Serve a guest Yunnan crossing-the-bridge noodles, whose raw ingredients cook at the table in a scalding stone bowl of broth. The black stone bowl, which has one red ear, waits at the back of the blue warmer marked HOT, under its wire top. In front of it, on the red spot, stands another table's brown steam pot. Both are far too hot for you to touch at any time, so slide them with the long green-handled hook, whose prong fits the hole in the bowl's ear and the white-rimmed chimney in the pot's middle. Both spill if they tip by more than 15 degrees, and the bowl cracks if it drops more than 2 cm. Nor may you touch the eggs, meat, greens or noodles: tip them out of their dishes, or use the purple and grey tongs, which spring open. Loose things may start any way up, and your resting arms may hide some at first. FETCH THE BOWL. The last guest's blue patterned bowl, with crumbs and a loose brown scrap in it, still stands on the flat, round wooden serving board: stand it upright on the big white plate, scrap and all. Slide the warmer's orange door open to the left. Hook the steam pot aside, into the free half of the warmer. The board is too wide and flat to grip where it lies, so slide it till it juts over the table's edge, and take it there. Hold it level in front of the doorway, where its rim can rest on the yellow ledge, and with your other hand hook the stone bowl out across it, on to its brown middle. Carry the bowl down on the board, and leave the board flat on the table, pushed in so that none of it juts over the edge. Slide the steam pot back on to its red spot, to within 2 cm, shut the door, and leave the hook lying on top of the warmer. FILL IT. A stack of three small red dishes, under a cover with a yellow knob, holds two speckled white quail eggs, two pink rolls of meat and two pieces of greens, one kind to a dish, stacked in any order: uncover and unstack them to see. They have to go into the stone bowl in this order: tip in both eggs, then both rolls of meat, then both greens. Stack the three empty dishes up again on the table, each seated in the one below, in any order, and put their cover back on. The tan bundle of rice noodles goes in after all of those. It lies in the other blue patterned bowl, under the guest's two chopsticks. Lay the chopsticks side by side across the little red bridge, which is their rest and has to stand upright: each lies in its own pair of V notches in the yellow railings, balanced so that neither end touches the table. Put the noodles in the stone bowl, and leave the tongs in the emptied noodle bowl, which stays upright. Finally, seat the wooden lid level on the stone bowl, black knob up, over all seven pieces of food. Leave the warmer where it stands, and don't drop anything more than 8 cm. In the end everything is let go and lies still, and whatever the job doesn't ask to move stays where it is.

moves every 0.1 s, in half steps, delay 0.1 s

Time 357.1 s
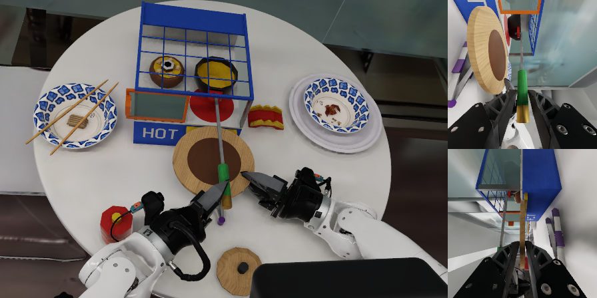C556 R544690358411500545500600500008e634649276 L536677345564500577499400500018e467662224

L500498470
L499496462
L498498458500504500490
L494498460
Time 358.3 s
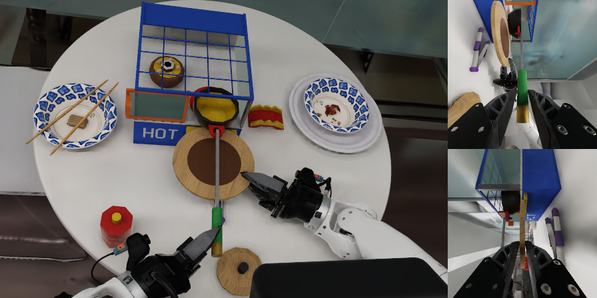C556 R544690358411500545500600500008e634649276 L533677322571500571500400500018e456651211

L488500462500506500490
L490500461500506500490
L490502461501506502490
L490500461501506502490
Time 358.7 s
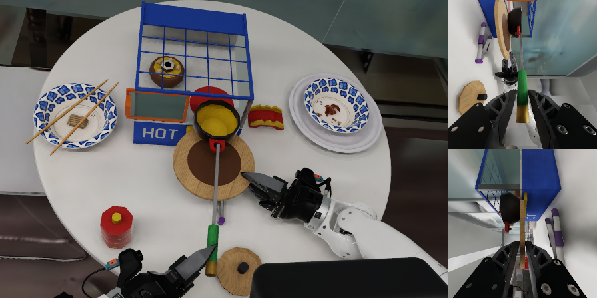C556 R544691358411500545500600500008e634649276 L531677314574500567500400500018e452645207

L490500461500506500490
L490500461500506500490
L494500479
L495500481
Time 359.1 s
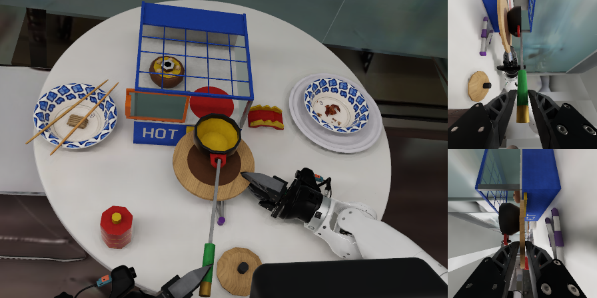C556 R544691358411500545500600500008e634649276 L530677306577500564500400500018e448640204

L494498477502504499490
L494500477
L496502489
L497500491
